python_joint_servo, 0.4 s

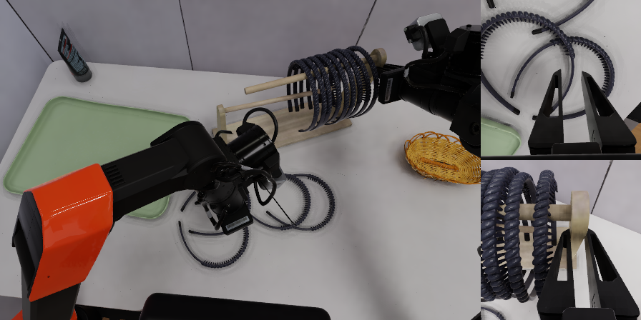R joints 8 109 -95 15 15 -8, 501 -218 215, 78 36 -51, 42 -91 0, 11. L joints -52 119 -108 66 -3 10, 239 24 84, 3 -18 -98, -87 -48 7, 16. Camera 67 -3 657, 44 5 -89, 11 -99 0
right.servo_j([0.135, 1.910, -1.654, 0.257, 0.253, -0.140])
right.gripper.move(0.011)
left.servo_j([-0.905, 2.080, -1.886, 1.160, -0.044, 0.170])
left.gripper.move(0.016)

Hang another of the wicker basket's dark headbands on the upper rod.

right.gripper.move(0.000)
left.servo_j([-0.918, 2.119, -1.881, 1.246, -0.028, 0.156])
left.gripper.move(0.017)
